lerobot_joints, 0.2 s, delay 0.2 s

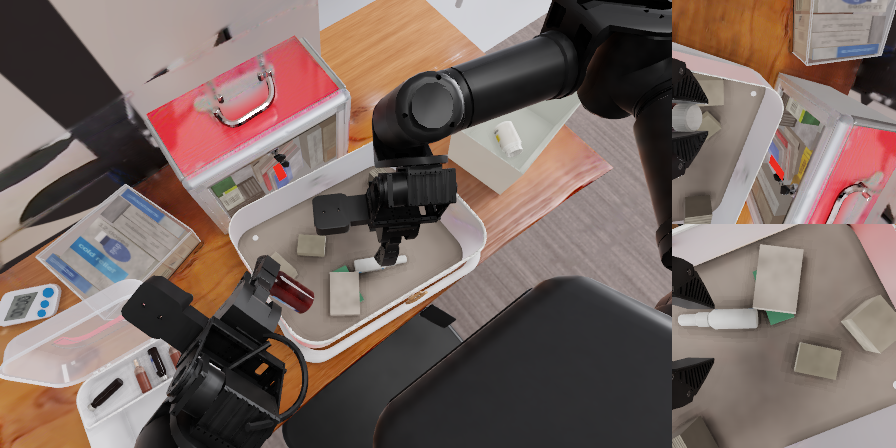R joints -78 -48 88 -121 -139 75 -60, 287 -136 141, 2 4 -100, 88 -48 0, 48. L joints 95 113 75 -160 128 -25 71, 335 74 253, 51 -30 -81, 12 -90 41, 25. Camera 164 53 821, 27 -20 -94, -59 -81 0
{"right_j1.pos": -78.4, "right_j2.pos": -48.4, "right_j3.pos": 87.6, "right_j4.pos": -121.0, "right_j5.pos": -138.8, "right_j6.pos": 74.7, "right_j7.pos": -60.4, "right_grip.pos": 44, "left_j1.pos": 95.2, "left_j2.pos": 112.6, "left_j3.pos": 74.8, "left_j4.pos": -160.3, "left_j5.pos": 127.8, "left_j6.pos": -24.7, "left_j7.pos": 71.1, "left_grip.pos": 24}

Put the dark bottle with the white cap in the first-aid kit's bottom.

{"right_j1.pos": -78.8, "right_j2.pos": -43.1, "right_j3.pos": 91.9, "right_j4.pos": -118.8, "right_j5.pos": -141.0, "right_j6.pos": 71.9, "right_j7.pos": -63.6, "right_grip.pos": 44, "left_j1.pos": 96.4, "left_j2.pos": 82.1, "left_j3.pos": 68.8, "left_j4.pos": -166.5, "left_j5.pos": 109.9, "left_j6.pos": -4.8, "left_j7.pos": 58.6, "left_grip.pos": 17}
